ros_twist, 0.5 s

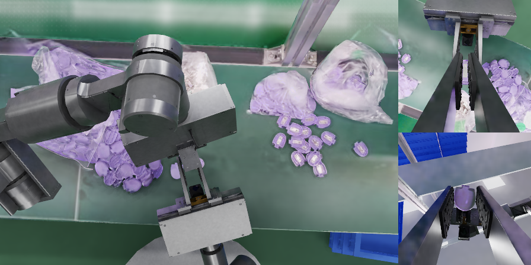R 375 16 160, 78 26 57, -31 95 -1, 25. L 374 14 199, -26 -11 -96, -38 93 -1, 5. Camera 263 -8 1041, 19 1 -98, 5 -100 0

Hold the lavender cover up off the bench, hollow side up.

right_twist: {linear: {x: -0.001, y: 0.001, z: 0.002}, angular: {x: 0.00, y: 0.00, z: 0.00}}
right_gripper: {position: 0.023}
left_twist: {linear: {x: 0.000, y: -0.001, z: 0.002}, angular: {x: 0.00, y: 0.00, z: 0.10}}
left_gripper: {position: 0.044}
